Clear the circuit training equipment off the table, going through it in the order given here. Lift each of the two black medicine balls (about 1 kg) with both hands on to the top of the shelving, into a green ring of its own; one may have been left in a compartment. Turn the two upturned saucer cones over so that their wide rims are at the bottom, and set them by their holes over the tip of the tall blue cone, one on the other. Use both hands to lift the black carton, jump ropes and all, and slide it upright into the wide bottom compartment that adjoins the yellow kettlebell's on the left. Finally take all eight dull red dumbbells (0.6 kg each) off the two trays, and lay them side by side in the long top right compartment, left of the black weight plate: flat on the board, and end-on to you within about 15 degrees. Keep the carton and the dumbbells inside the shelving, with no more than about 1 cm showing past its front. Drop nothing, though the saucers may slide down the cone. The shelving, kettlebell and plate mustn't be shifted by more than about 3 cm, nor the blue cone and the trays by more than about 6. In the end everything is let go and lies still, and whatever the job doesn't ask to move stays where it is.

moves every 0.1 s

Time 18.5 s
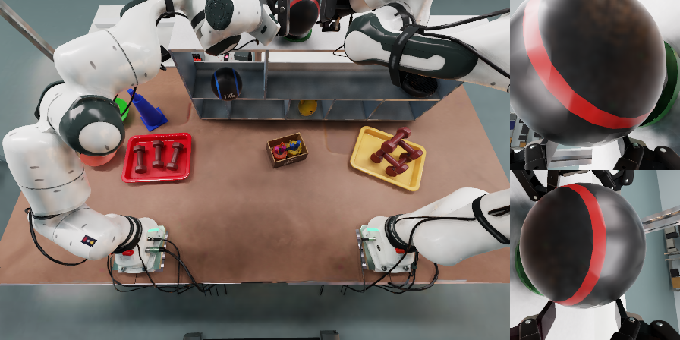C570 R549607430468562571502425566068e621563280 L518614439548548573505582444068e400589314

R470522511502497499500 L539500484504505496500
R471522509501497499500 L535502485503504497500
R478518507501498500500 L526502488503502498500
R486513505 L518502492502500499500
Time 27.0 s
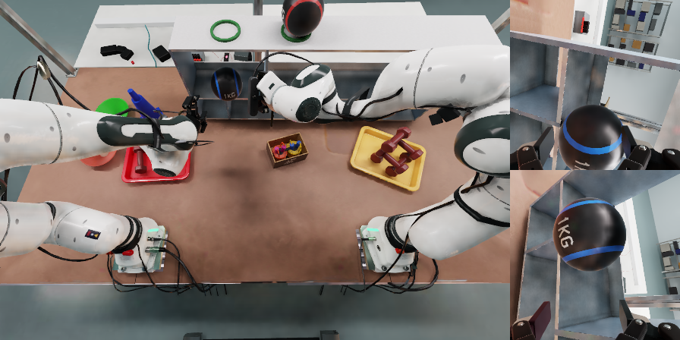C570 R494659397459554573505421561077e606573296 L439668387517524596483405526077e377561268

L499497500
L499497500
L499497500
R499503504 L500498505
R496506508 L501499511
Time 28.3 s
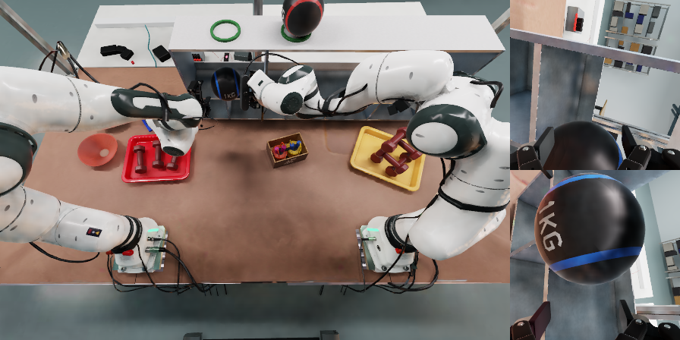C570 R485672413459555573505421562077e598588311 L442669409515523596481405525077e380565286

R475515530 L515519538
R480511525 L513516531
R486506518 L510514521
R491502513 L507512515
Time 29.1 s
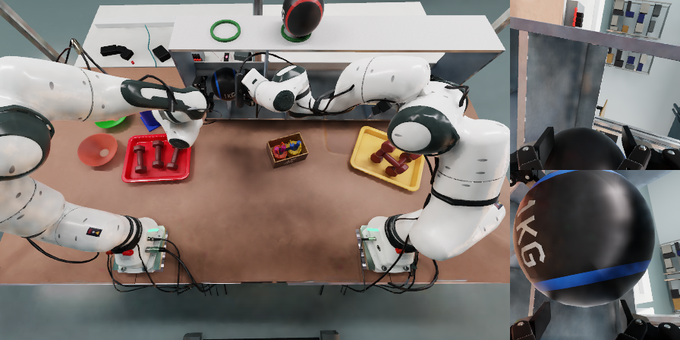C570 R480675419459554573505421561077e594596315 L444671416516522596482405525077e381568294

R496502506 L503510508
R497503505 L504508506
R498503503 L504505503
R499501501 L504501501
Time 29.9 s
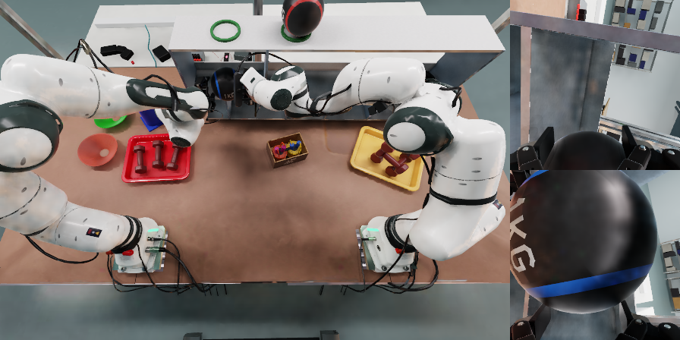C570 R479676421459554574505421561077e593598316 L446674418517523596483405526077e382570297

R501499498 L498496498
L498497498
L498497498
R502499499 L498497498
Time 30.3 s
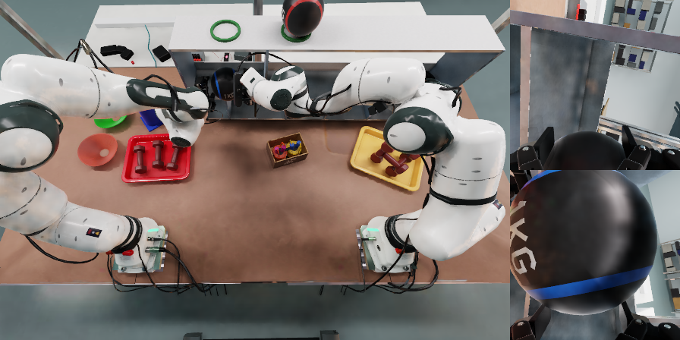C570 R479676420459554574505421561077e593598316 L446674418517523596482405526077e382570297

R502499499 L498497497
R502499499 L499497497
R502499499 L499498497
R502500500 L498499497
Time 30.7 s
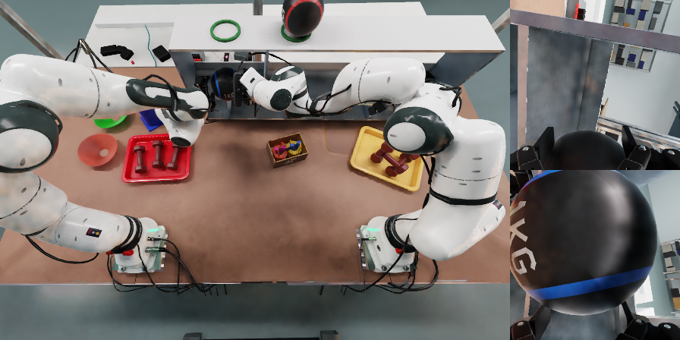C570 R479676420459554574505421561077e593598316 L446673418517523596482405525077e382570297

R502500500 L498500497
R502500499 L498500498
R502500499
R502500499
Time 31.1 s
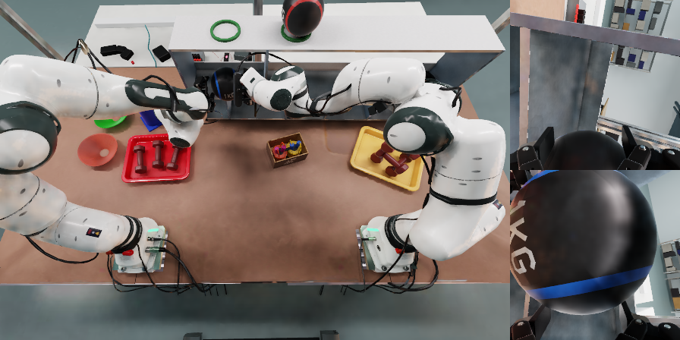C570 R479676420459554574505421561077e593598316 L445673418517523596482405525077e382570296

hold
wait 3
R495499495 L509499498
R487497491500498500500 L520498496500501500500
R480496488499497501500 L529498494500503499500
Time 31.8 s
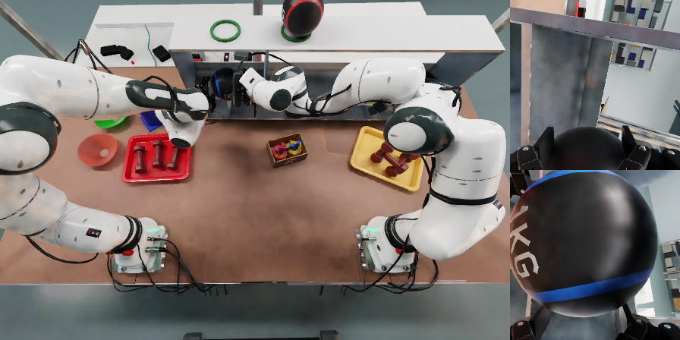C570 R479676420459554573505421561077e593598316 L446673417517523596483405526077e382569296

R475496485499497501500 L533497494501503499500
R470497483499496502500 L536496494501504499500
R467497481499495503500 L540495494501504499500
R466498480499495503491 L541494494501504499491
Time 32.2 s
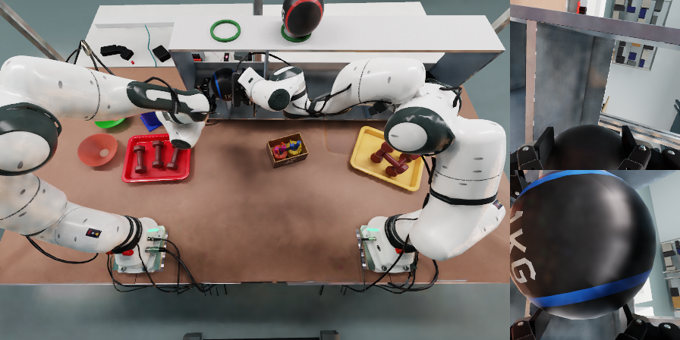C570 R478675420460555574504421561077e593598316 L447674416518523596483405526077e382569296

R465498479498495504491 L542494494501505499491
R464489480499495504491 L543483496502505498491
R461479478500493506500e491503496 L544472497504506498500e506499495
R462474476500493506500 L544466495504506498500
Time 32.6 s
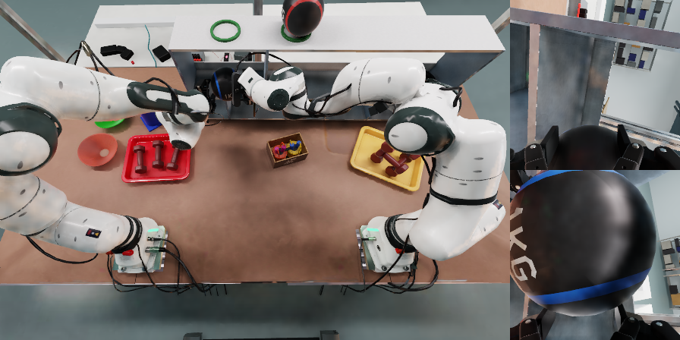C570 R479675420462555575504420560068e593597316 L446674416517523596483405526068e382569295

R462468475500493506500 L544461494504506498500
R462465468500493506500 L543458486504506498500
R463465460499493506500 L542456479504506498500
R464468447499493506500 L541460465503506498500
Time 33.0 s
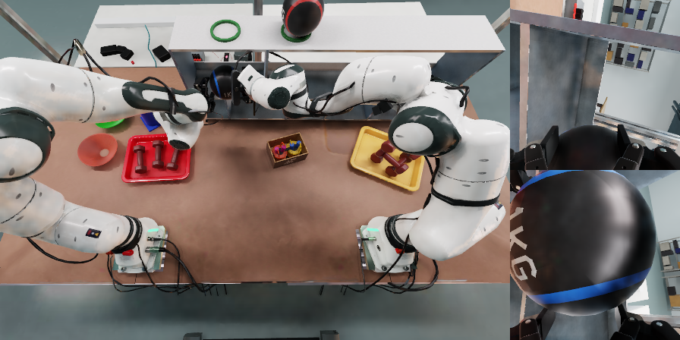C570 R479671418461554575503420560068e594595314 L446670414517522596482405525068e382567291

R466472437499494506500 L541463455503506499500
R468476429499495506500 L541466447504507499500
R469478440499495506500 L541468458504507499500
R469478440500495506500 L540468458505507499500
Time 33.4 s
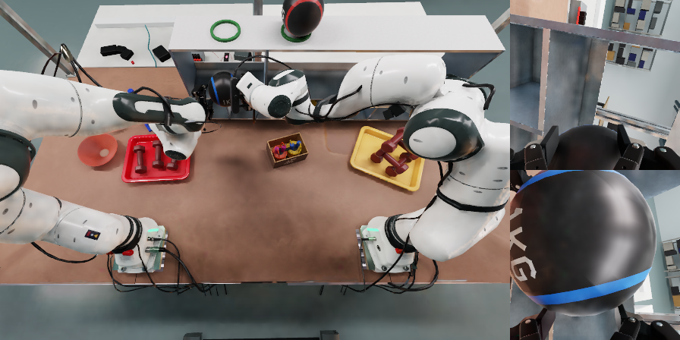C570 R478669406462556574503421561068e595588309 L446668401517523596483405526068e380564282

R468478450501494506500 L540469468505506498500
R469477446502494506500 L539469464505506498500
R469476441502494506500 L538468458505506497500
R470476447502494506500 L538468464505505497500
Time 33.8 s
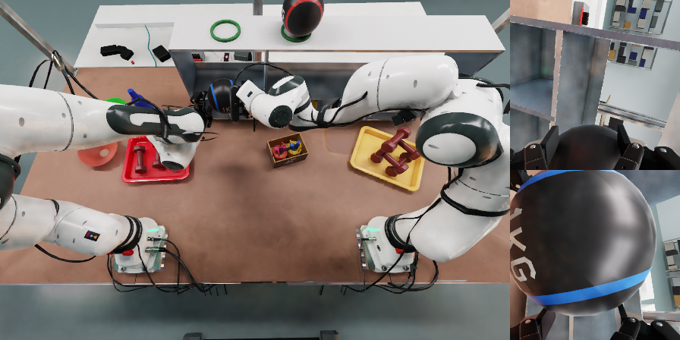C570 R479669396462556573503422562068e596583304 L446668392518524595483405527068e379562274

R470466449502495506500 L537458465506505497500
R471457451502495506500 L537449468506506498500
R472442459502496507500 L537434476505506498500
R472449466501496507500 L537440483505506499500
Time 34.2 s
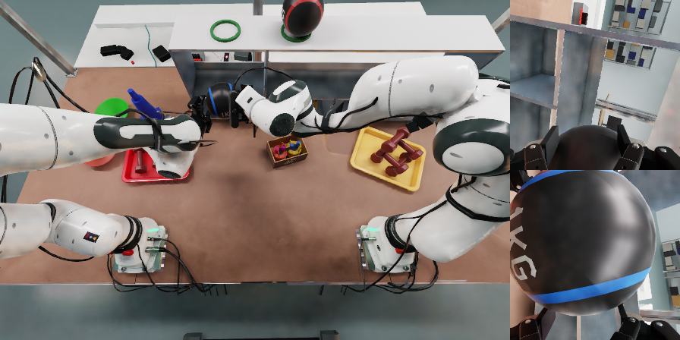C570 R479663388461555574503421561068e598578298 L446662384518523596482405526068e377561264

R473440472501496507500 L537431488504506499500
R473434476500497507500 L538425492504506500500
R472446480499497506500 L537436494504505500500
R473438482500497507500 L538429497503506500500
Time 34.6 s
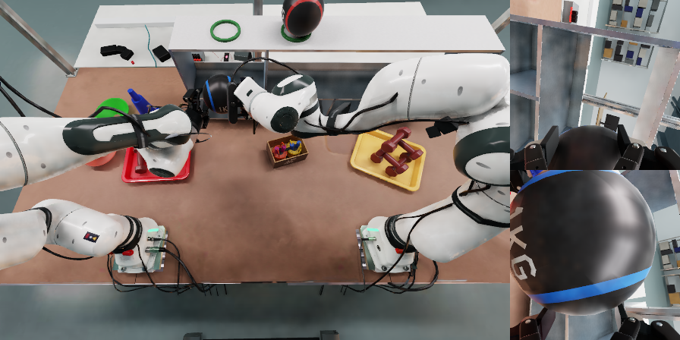C570 R479651385462555575505420560068e601573292 L446650382518522596483405525068e373560253

R474433483500497507500 L538425498502506500500
R474444484500496507500 L539436500502506499500
R474437485500497507500 L539430500502506499500
R474432485500497507500 L539426500502506499500
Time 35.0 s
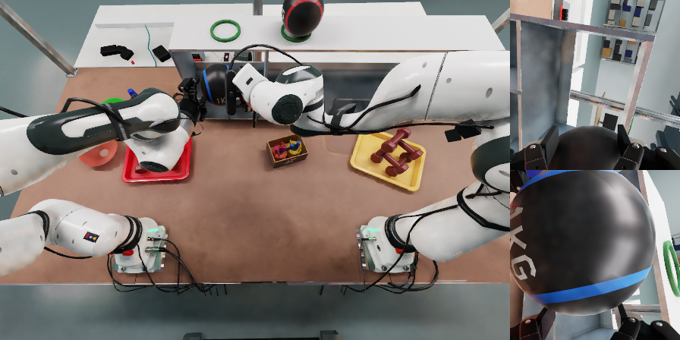C570 R480639385463555575506421560068e604570288 L447638381518523596484405526068e370561246

R473444485500496507500 L538437500501506500500
R472436487501496508500 L538429500502507500500
R470431488500496508500 L537425501502507500500
R469442488500496508500 L536436501501506500500
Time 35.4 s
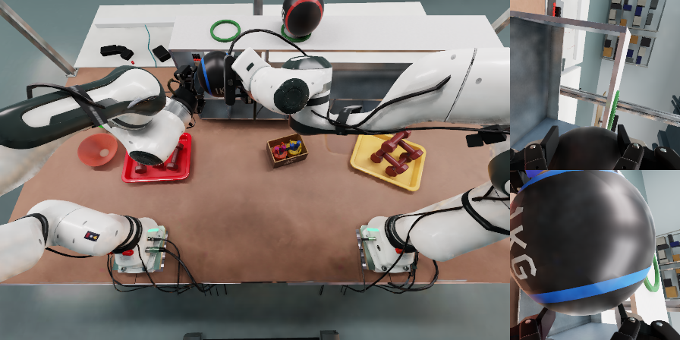C570 R481629384465555576507421561068e607568284 L449627381519524595484405527068e368562242

R468435489501496508500 L536430501502507500500
R468437498501496508500 L536432509502507500500
R468435507500496508500 L538430518501507499500
R467446506500495508500 L537442517501507499500
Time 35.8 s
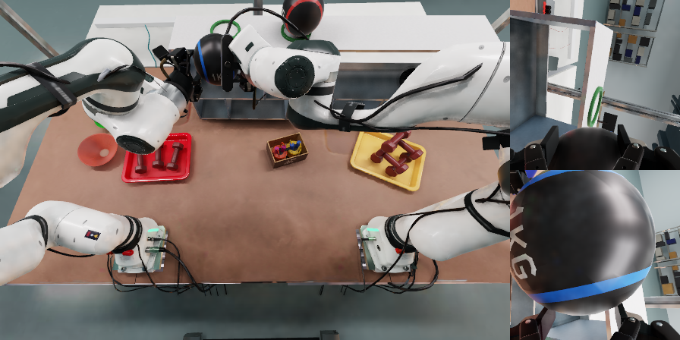C570 R482614385466554577509420560068e608566282 L449613384518524595485405527068e368563239

R466456516500495508500 L538451527501507499500
R466465525500495508500 L540461536501507499500
R465471531500496507500 L542467542500507499500
R464475540499496508500 L542471551499507499500
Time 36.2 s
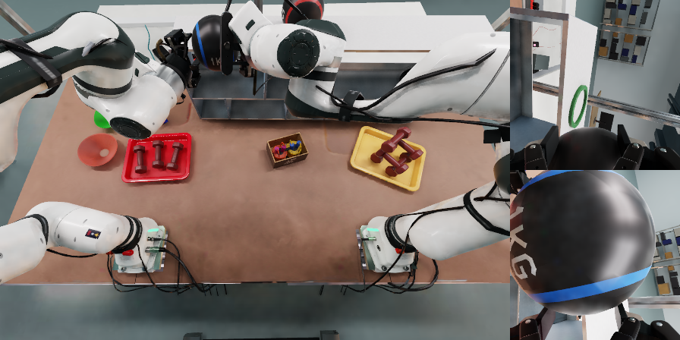C570 R483607392466553578509419559068e608567284 L450606390518523596485404526068e369562244

R462477545499496508500 L543473557499507499500
R462477547499495508500 L544474559499508499500
R461477549499495508500 L545473560500508499500
R461477548500495509500 L546473560500509499500
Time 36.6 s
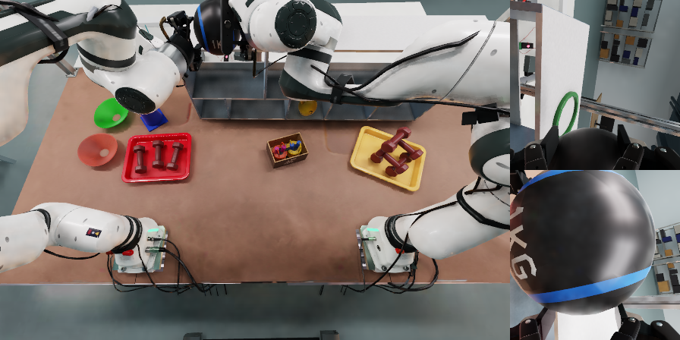C570 R484605406468553578510420559068e605572292 L451603405517524596485405527068e372560256

R461477546500495509500 L547473558500509499500
R460480544500495509500 L547476555501509499500
R460483539500495509500 L547479551501509499500
R459486534500495509500 L547482545500509498500
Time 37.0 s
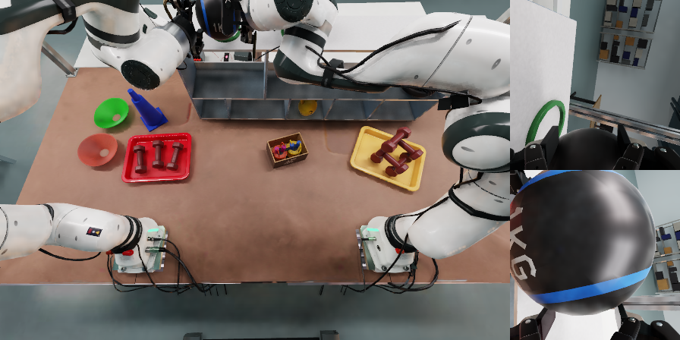C570 R484603420469554578510420559068e601578301 L451602419516524596486405527068e374561268

R458487524500494509500 L547483535500510498500
R458488518500494509500 L547485529501510498500
R458489512501494509500 L547485524501510498500
R458489508501494509500 L547485520501510498500
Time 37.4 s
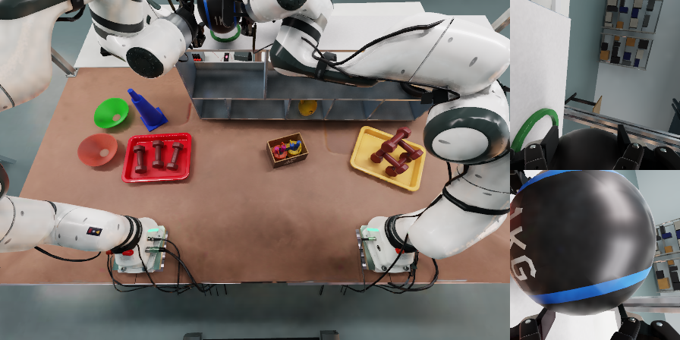C570 R484604427469554578511420559068e599583306 L451602426516525595486405527068e375562275

R458489505501494509500 L547485517501510498500
R458489504501494509500 L547485515501510498500
R458489502501494509500 L547485514501510498500
R459490501501493509500 L546486513501510498500
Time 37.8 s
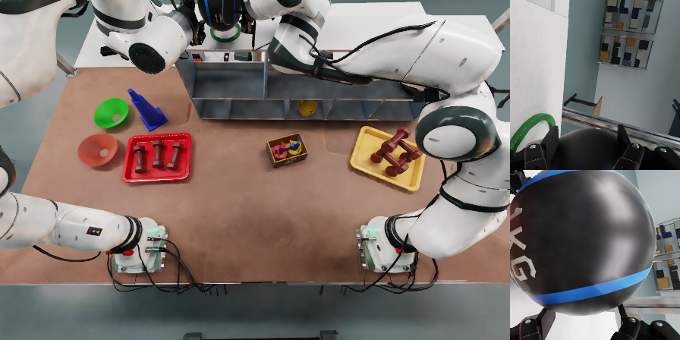C570 R484604431469554578511420559068e597586308 L451603430516525595486405527068e376563279

R459490501501493509500 L547486513501510498500
R460490500501493509500 L547486512501510498500
R460489497501494509500 L547485509502510498500
R460488495501494509500 L547484507502510498500
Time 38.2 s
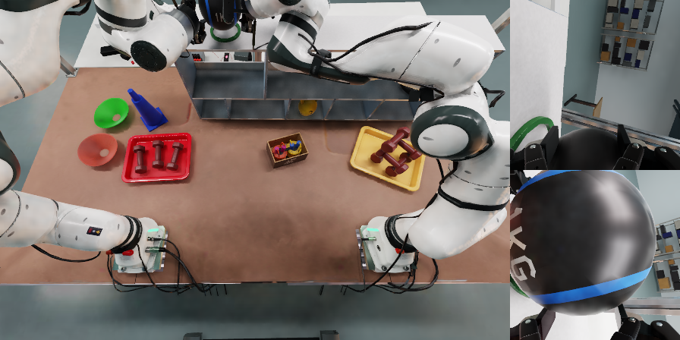C570 R484605433469554578511420560068e596588309 L451604432516525595486405528068e376563281

R460488493501494509500 L547484505502510497500
R461487492502493509500 L546483504502510497500
R461487491502493509500 L546483504501510497500
R461487491502493509500 L546484504501510497500
R461487491502493509500 L546484504501510497500
R461487491502493509500 L546484504501510497500
R461487491502493509500 L546484504501510497500
R461487491502493509500 L546484504501510497500
R461487491502493509500 L546484504501510497500
R461487491502493509500 L546484504501510497500
R461489492502493509500 L546486504501510497500
R461492493502493509500 L546488504501510497500
R461498496502493509500 L546494506501510497500
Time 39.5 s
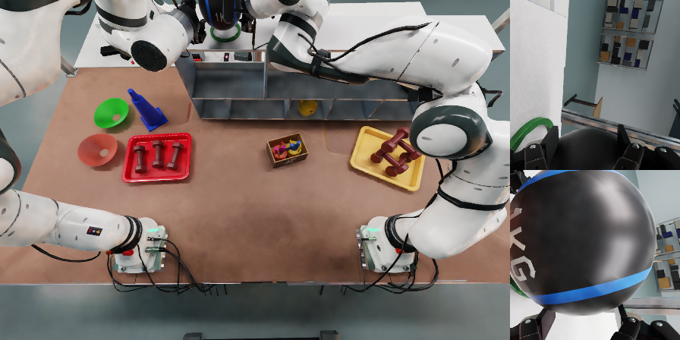C570 R484606433469554578511421560068e596588310 L451604432516525595487405527068e376563282

R460504498502493509500 L546500509501510497500
R460507500502493509500 L546504510501510497500
R460508500502493509500 L546505511501509497500
R460506498503493510500 L546503510501509497500
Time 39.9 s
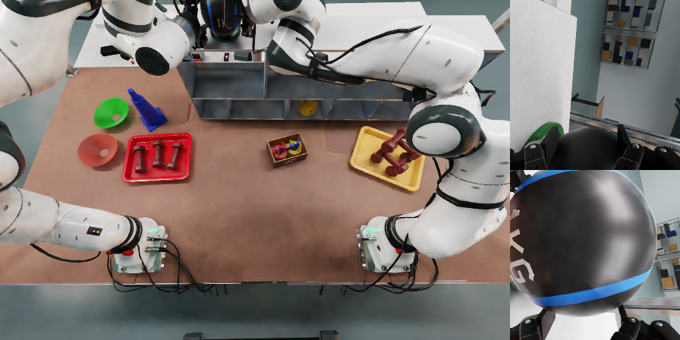C570 R484612435470556577510422561068e596590311 L451610434516526595488405528068e377564284

R460503496503494510500 L546500509502509496500
R463501494503495509500 L544500507501508497500
R467504493502496507500 L542503504500507497500
R475504494502497505500 L531504503500504498500
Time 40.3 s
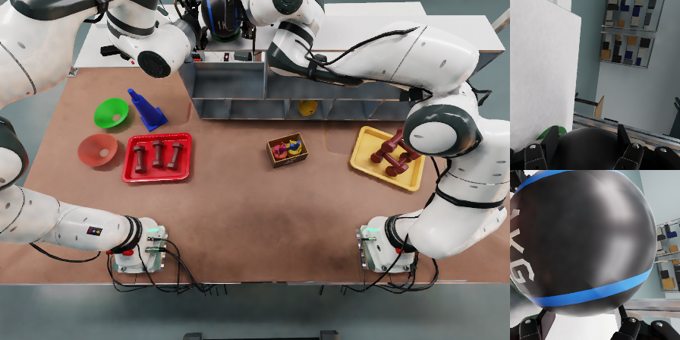C570 R484613436469556577510422561068e596591312 L451611434517525595487405528068e377564285

R483505496502499503500 L521505502500501499500
R492503495502500502500 L511504500500500499500
R500502494502501501500 L501503498500499500500
R507499491 L495501495
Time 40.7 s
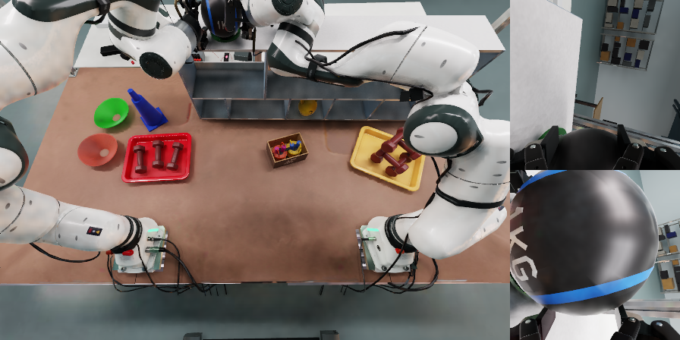C570 R484614435469556577510421561068e596590311 L451612434516525596486405527068e377564285

R514496489 L488499493
R516494491502501502500 L486498492
R516493493502501502500 L485498494
R513495497502502503500 L489499496
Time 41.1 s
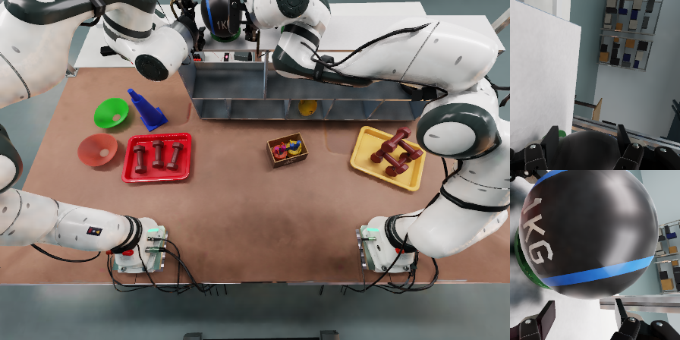C570 R487613432469556577508421561068e599586309 L448611433515524596487404526068e376563282

R508497499502502503500 L493501498
R504498501501502503500 L496502500
R502497502502501503500 L497503501
R501496504502501503500 L498503502
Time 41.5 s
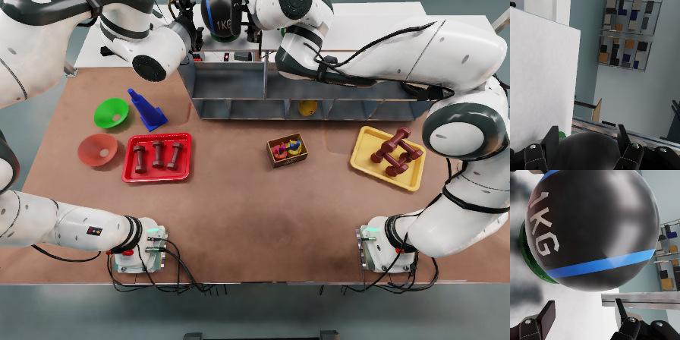C570 R489613431469556577508421561068e600584308 L447610432515524596487404526068e376563281

R501496504502502504500 L498503502
R502496504502502503500 L498502502
R502497503
R501498502
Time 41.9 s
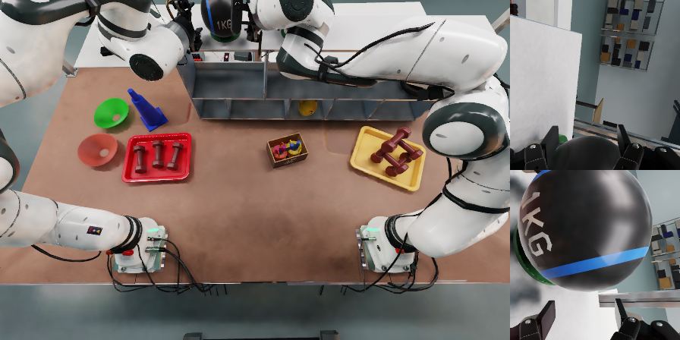C570 R489612432469554578511420560068e601584308 L446611432515525596487405527068e376563281

L503500501
L504500500
L503500501
L501500502
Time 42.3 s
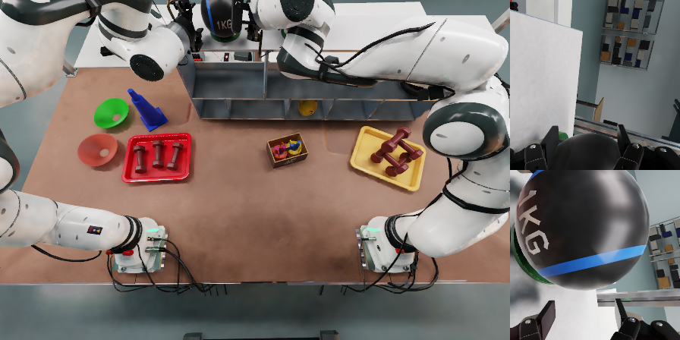C570 R489612433469554578512420559068e601584308 L447611432516525595487405527068e376563281

L500500502
L500500502
L500500502
L501500502
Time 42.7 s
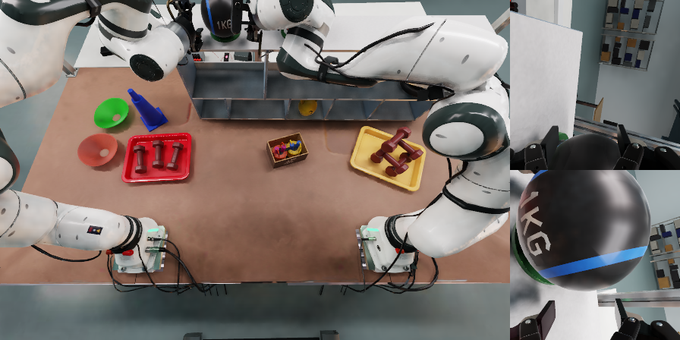C570 R489612432469554579511420559068e601583307 L446611432516525596487405527068e376563281

L501500502
L501500502
L501500502
hold
L501500502
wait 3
R503496496 L500498496
R505492492 L498495491
R512482481 L494489476
R518474471 L490483462
R525469463 L482478450500498498500
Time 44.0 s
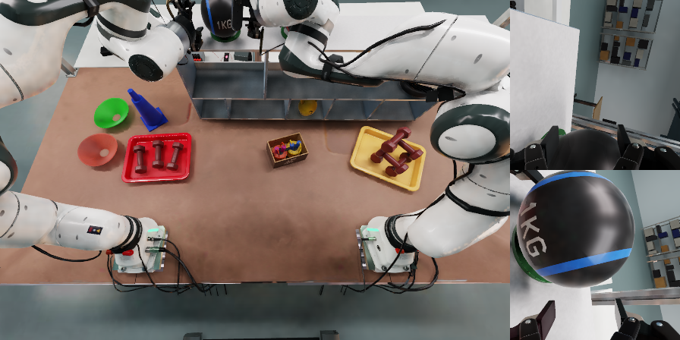C570 R490606429469552580512419557068e603580304 L447609430516524596487405527068e375562278

R528468457 L473478442499496496500
R525477461497499499500 L455486455497487489466
R521486468497499499500 L439496472494480481466
R513498478497499498500 L421508494492471473467
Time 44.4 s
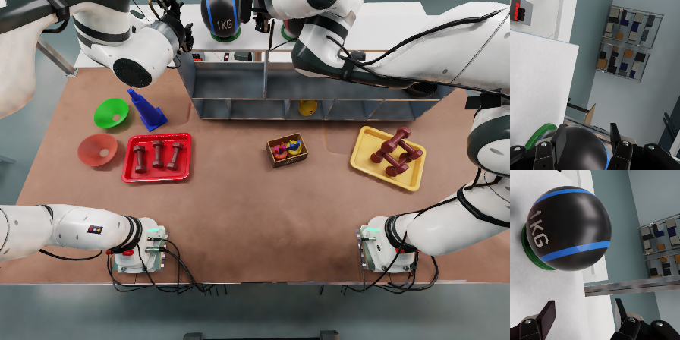C570 R497595420470551581513419556068e608572295 L438603422508525597471408526046e373560267

R507506487496498499500 L412517510490466467481
R501509493496498499500 L409523517490464464500
R499509496496498500500 L411524519490463462500
R498506496497497500500 L413528517492462462500
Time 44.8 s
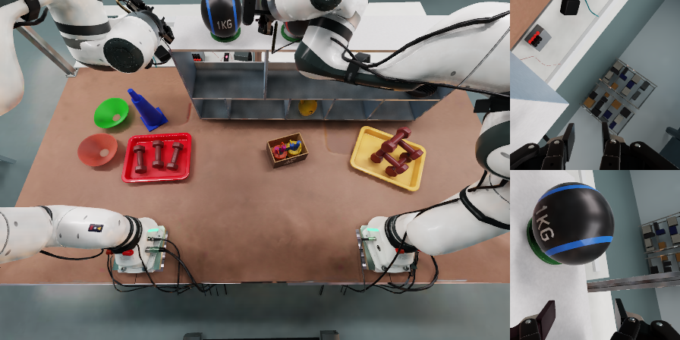C570 R499596418471552580513419557068e609570292 L411607428483535592433428515034e372560266

R498505496497497500500 L414532514493462462500
R498503497498497499500 L416535511494461463500
R498501498 L416535510495461463500
L417535508496460464500
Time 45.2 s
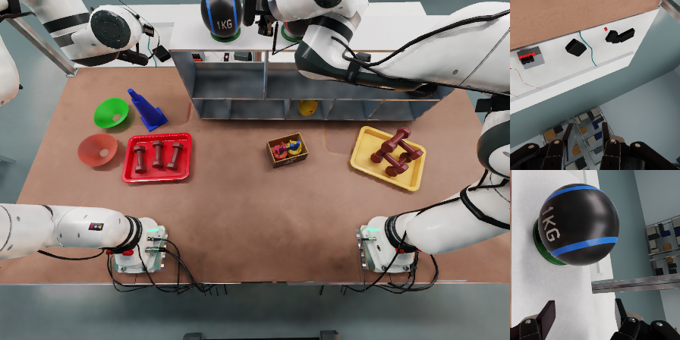C570 R498597417469554578512420559068e610570293 L385617432464550579410458485034e371561271

L418535508496460464500
L420538503497459465500
L422539500497459466500
L426541494498458466500
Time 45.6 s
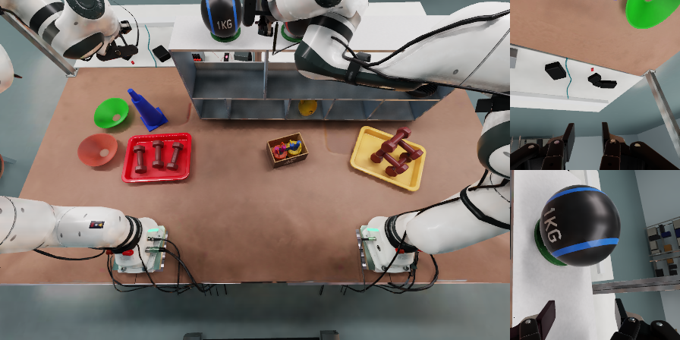C570 R498597417469554578511420560068e610570293 L359628432455567559416489447034e369562277

L428542490498457467500
L431542487498456467500
L432542486498456467500
L436542485498456468500
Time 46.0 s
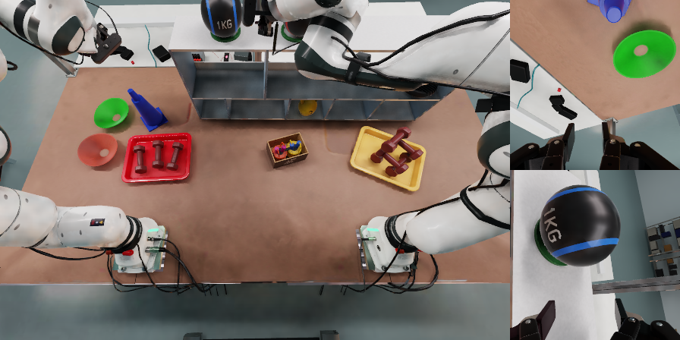C570 R498597417469554578511420559068e610570293 L337641428458583537448511415034e366564285

L439543484498456468500
L444544482498456469500
L449544481497456469500
L452543480497456469500
